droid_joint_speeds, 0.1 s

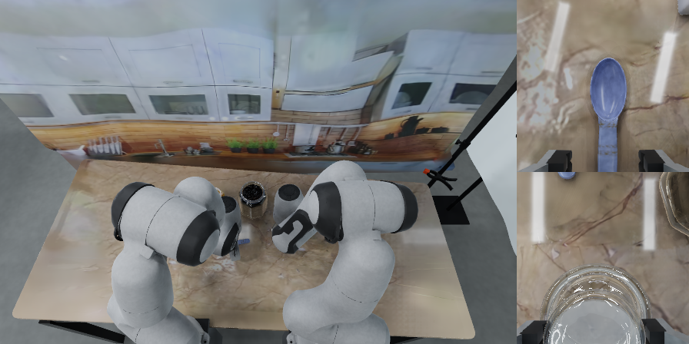R joints -18 19 23 -153 -38 169 -4, 382 -130 54, 0 1 -100, 100 2 0, 62. L joints -33 15 5 -159 -11 173 -74, 335 69 55, -1 0 -100, 97 23 -1, 45. Camera -117 -39 1191, 56 0 -83, 0 -100 0

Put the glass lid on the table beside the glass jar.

[-0.03, 0.00, 0.03, 0.00, -0.06, -0.01, 0.05, 0.34, -0.03, 0.00, 0.02, 0.00, -0.05, 0.00, 0.04, 0.42]
